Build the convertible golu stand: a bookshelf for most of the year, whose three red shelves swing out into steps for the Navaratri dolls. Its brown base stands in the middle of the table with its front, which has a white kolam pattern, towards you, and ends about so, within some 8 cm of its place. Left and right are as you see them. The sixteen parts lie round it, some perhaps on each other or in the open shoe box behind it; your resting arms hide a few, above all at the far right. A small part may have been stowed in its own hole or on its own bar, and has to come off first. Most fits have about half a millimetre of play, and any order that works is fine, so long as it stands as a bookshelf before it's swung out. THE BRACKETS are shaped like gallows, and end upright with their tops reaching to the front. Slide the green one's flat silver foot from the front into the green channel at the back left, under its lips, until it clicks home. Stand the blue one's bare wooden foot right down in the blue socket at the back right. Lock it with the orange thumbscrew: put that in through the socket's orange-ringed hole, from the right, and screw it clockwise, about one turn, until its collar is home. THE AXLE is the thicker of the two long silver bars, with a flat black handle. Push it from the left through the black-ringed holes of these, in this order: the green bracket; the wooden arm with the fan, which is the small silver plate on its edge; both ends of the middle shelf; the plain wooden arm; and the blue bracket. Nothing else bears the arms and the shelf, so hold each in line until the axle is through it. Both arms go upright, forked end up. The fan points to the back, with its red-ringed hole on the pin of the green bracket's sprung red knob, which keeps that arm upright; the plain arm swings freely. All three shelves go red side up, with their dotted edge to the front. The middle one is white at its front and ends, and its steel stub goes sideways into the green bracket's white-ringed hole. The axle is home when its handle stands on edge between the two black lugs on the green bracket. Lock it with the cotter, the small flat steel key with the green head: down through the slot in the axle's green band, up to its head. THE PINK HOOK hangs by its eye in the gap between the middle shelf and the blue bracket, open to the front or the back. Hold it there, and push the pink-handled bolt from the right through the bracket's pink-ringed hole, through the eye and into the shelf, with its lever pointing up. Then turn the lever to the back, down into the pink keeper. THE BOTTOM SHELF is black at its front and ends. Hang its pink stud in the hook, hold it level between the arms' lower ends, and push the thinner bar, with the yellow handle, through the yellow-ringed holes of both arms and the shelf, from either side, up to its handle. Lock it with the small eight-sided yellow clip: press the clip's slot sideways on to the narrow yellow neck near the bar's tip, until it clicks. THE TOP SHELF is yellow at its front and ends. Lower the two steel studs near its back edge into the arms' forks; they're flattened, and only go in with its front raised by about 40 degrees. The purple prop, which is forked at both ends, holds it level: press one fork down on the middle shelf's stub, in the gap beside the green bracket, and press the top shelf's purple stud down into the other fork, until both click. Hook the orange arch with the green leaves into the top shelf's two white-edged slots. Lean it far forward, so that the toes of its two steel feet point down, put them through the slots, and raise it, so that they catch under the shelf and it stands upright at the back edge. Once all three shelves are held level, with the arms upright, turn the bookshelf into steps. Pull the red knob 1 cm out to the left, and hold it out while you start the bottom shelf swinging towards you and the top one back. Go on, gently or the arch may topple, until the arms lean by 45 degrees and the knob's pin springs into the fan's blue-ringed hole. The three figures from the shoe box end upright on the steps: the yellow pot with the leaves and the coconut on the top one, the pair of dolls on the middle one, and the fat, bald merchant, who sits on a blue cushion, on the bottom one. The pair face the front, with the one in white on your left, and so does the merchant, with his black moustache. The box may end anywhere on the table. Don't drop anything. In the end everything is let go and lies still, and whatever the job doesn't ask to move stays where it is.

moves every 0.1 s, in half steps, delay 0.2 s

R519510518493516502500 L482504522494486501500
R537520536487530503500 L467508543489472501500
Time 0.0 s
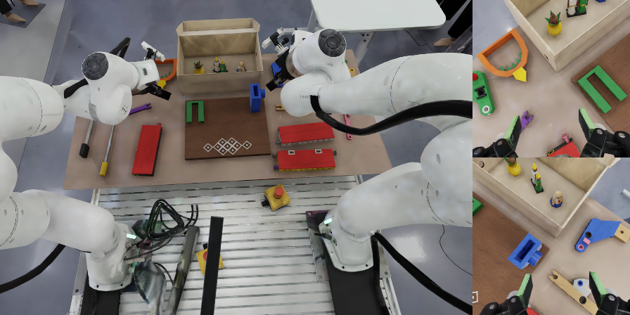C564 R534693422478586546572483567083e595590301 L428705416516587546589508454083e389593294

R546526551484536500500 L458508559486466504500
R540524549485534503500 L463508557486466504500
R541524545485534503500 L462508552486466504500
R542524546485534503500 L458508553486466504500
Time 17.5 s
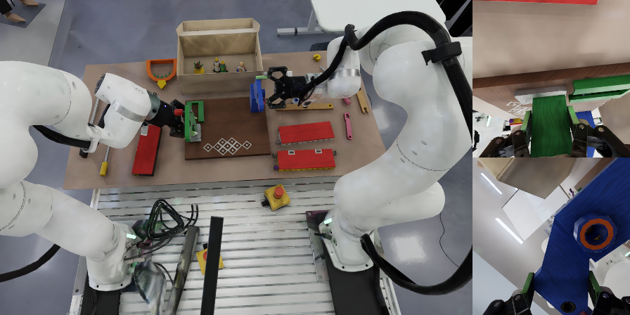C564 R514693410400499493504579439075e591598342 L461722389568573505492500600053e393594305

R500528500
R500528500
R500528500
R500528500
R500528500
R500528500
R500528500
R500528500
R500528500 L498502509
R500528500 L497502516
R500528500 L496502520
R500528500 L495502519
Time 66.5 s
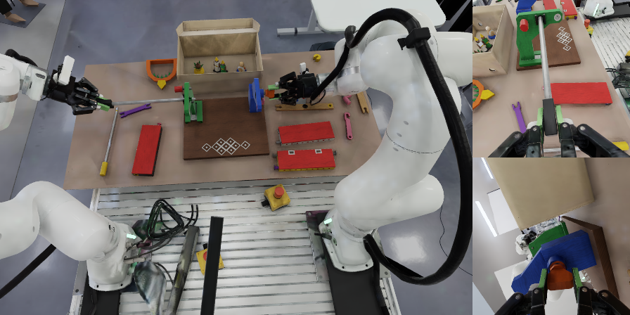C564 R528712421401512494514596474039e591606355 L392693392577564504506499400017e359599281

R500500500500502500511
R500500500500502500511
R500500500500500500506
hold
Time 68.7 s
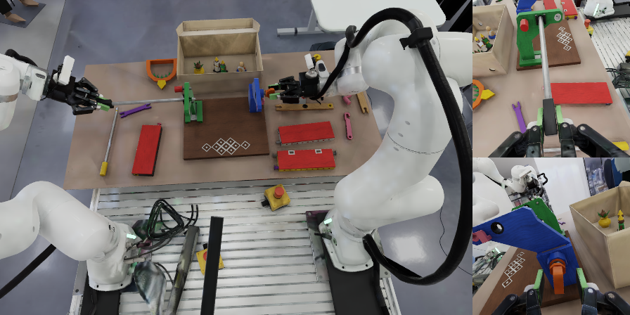C564 R528711421401513494498527596050e591606355 L392693392577564504506499400017e359599281

R501500498500500500460
R498502499500500500463
R498502499500500500472
R501502498500500500482
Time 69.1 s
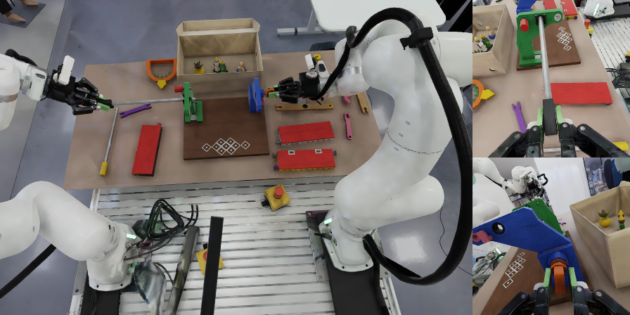C564 R528711420401512494498527596023e592606355 L392693392577564504506499400017e359599281

R501502498500500500487
R500502500500500500487
R500502500500500500487
hold
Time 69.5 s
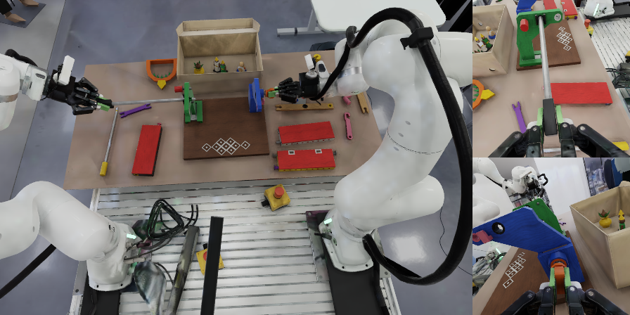C564 R528711420401512494498527596014e592606355 L392693392577564504506499400017e359599281

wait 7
R500500500470504498490
R497502500441506495490
R493502499431508495490
R490502499431508495490
R488502498430508496490
R488502498430508496490
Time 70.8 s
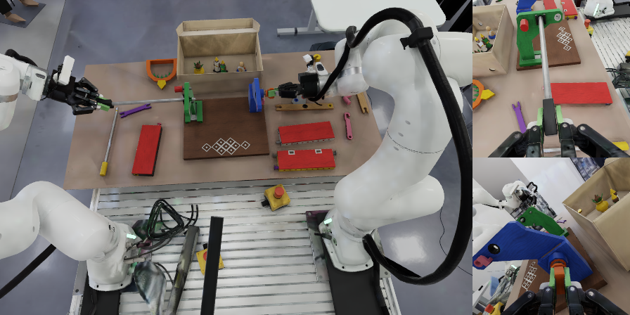C564 R528711420401512494503563578014e592606355 L392693392577564504506499400017e359599281

R488502498431508495490
R488502498430508494490
R490502497430508494490
R490502497431508495490
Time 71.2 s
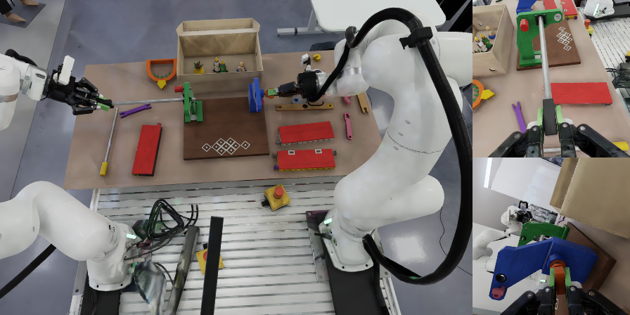C564 R528711421401511494508593536015e592606355 L392693392577564504506499400017e359599281

R488502498431508495490
R488502498430508494490
R490502497460504495490
R490502497491500498490
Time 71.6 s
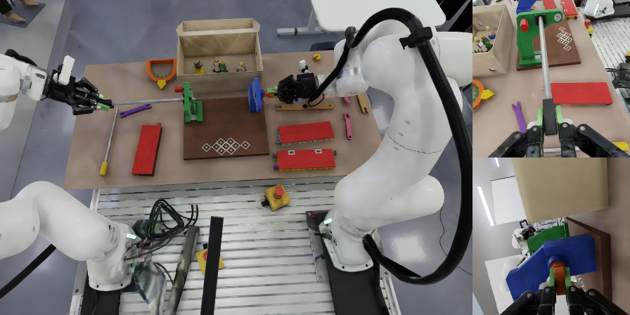C564 R527712421401511495512598484015e592606355 L392693392577564504506499400017e359599281

R490502497
R487502497
R500500500
hold
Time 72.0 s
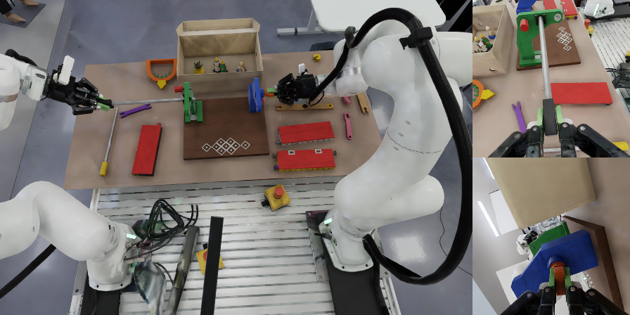C564 R527712421401511494512596474015e591606355 L392693392577564504506499400017e359599281

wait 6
R500500500500500500536
R500500500500500500536
R500500500500500500535
R499494502500502503527
R500494503500502503518
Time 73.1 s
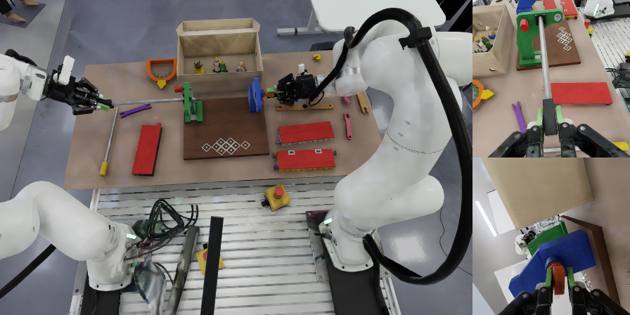C564 R527712420401512494514595474028e591606355 L392693392577564504506499400017e359599281

R500496500500500503509
hold
hold
hold
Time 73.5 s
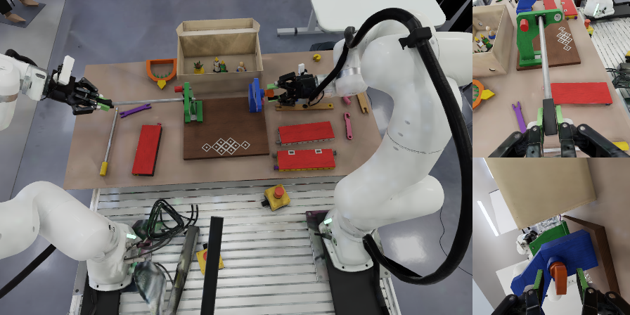C564 R527712420401511494512596473051e591606355 L392693392577564504506499400017e359599281

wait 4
R500500500546496502500
R500500500588490503500
R501500498603490505500
R501500498603490505500
R501500498604490506500
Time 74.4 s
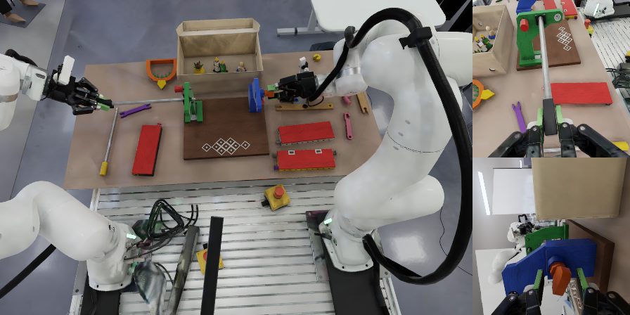C564 R527712421401511494510598516051e592606355 L392693392577564504506499400017e359599281

R500500497604490506500
R500502497604488506500
R500502497605488505500
R500502497561492502500
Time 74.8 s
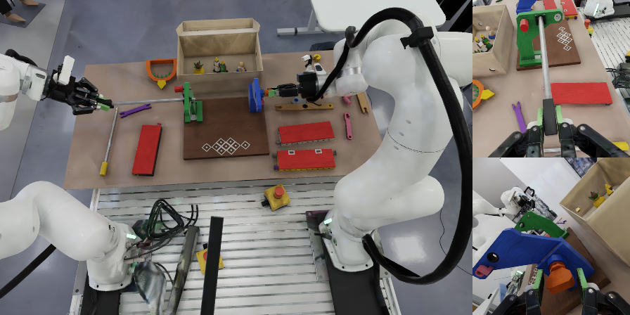C564 R527711421401511495502559581051e592606355 L392693392577564504506499400017e359599281

R500502497514498499500
R501500498498500499460
R501498498501500498460
R501498498501500498460
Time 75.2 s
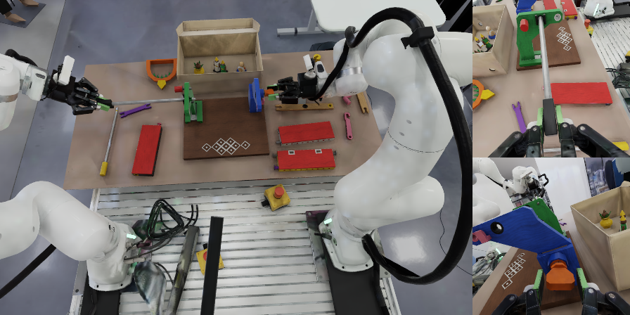C564 R527712420401511494497527596050e592606355 L392693392577564504506499400017e359599281

R501498498498500499461
R498498499498500499461
R500500500500500500461
hold
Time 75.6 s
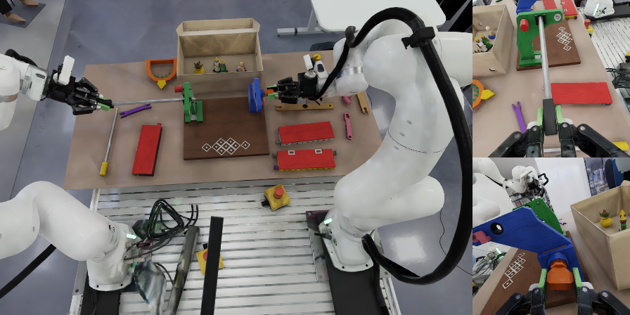C564 R527711420401512494497527596039e592606355 L392693392577564504506499400017e359599281

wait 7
R500500500470504498490
R496500499441508495490
R494500501431508495490
R492500501431508495490
R489500501431508495490
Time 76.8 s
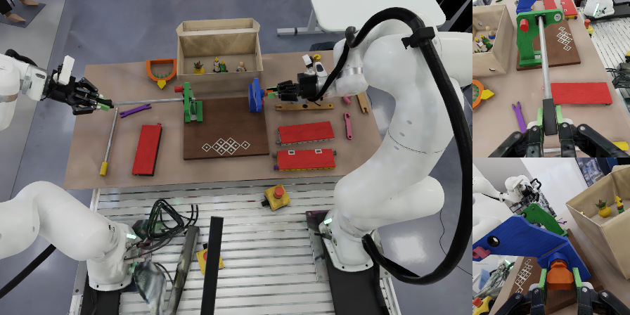C564 R527712420401512494501553585039e592606355 L392693392577564504506499400017e359599281

R487502500431508495490
R487502500430508494490
R487502500430508494490
R487502500431508495490
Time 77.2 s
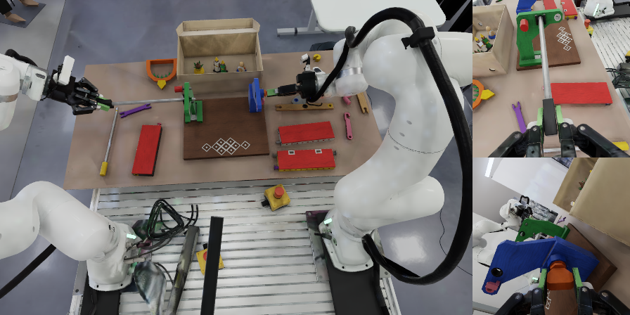C564 R527711420401511494507588548039e592606355 L392693392577564504506499400017e359599281

R487502500431508495490
R488502498431506495490
R488502498431506495490
R488502498460504495490
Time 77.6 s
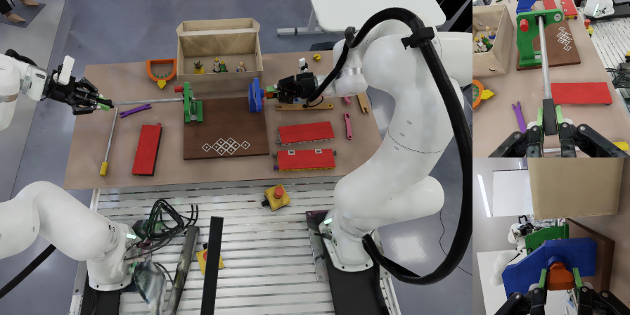C564 R527712420401511494511599497039e592606355 L392693392577564504506499400017e359599281

R488502498490500497490
R486502498
R486502498
R500500500500500500490
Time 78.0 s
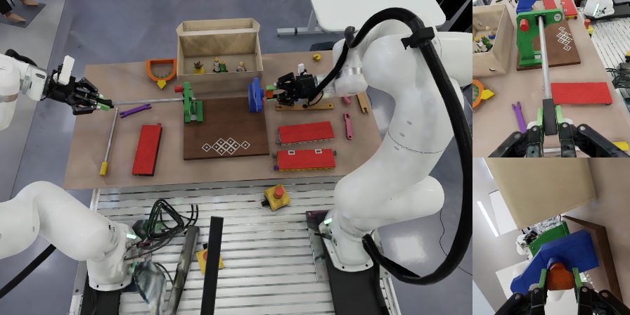C564 R527712420401511494513596473039e592606355 L392693392577564504506499400017e359599281

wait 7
R500500500500500500514
R500500500500500500511
R500500500500500500511
R500500500500500500505
